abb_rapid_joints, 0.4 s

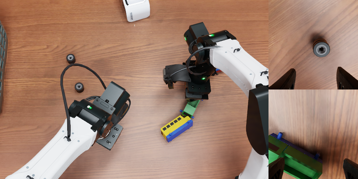R joints 15 114 79 -61 -7 -72, 323 -139 50, -10 9 -99, 99 -5 -11, 70. L joints -32 78 46 -54 -2 -3, 186 125 86, 8 -3 -100, -52 -85 -2, 45. Camera 24 60 916, 33 -3 -94, -4 -100 2
T_ROB_R: MoveAbsJ [15.0,114.1,78.6,-61.2,-6.8,-71.6], vmax, fine, tool0;
T_ROB_R: g_MoveTo 69.7;
T_ROB_L: MoveAbsJ [-32.4,78.2,46.4,-54.2,-1.9,-3.3], vmax, fine, tool0;
T_ROB_L: g_MoveTo 44.6;

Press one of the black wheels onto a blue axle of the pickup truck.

T_ROB_R: MoveAbsJ [9.3,113.1,78.9,-61.4,-20.3,-87.3], vmax, fine, tool0;
T_ROB_R: g_MoveTo 72.0;
T_ROB_L: MoveAbsJ [-33.7,85.9,49.4,-54.3,-0.9,-1.0], vmax, fine, tool0;
T_ROB_L: g_MoveTo 44.5;
